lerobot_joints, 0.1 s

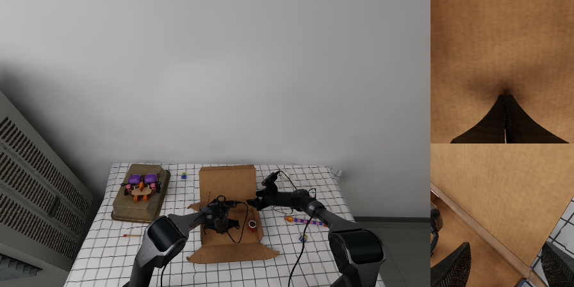R joints 8 99 -53 72 36 -93, 375 -121 122, 39 63 -67, 72 -67 -20, 60. L joints -44 116 -72 -6 44 -44, 269 17 15, 2 -9 -100, 6 -99 9, 0. Camera -67 48 936, 69 1 -73, 1 -100 0
{"right_j1.pos": 7.9, "right_j2.pos": 99.3, "right_j3.pos": -53.1, "right_j4.pos": 72.5, "right_j5.pos": 36.5, "right_j6.pos": -92.6, "right_grip.pos": 60, "left_j1.pos": -44.1, "left_j2.pos": 116.2, "left_j3.pos": -71.6, "left_j4.pos": -6.3, "left_j5.pos": 43.5, "left_j6.pos": -43.8, "left_grip.pos": 0}

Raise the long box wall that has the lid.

{"right_j1.pos": 10.0, "right_j2.pos": 98.3, "right_j3.pos": -50.1, "right_j4.pos": 72.3, "right_j5.pos": 39.1, "right_j6.pos": -94.8, "right_grip.pos": 60, "left_j1.pos": -44.2, "left_j2.pos": 118.9, "left_j3.pos": -70.0, "left_j4.pos": -6.5, "left_j5.pos": 40.7, "left_j6.pos": -43.7, "left_grip.pos": 0}
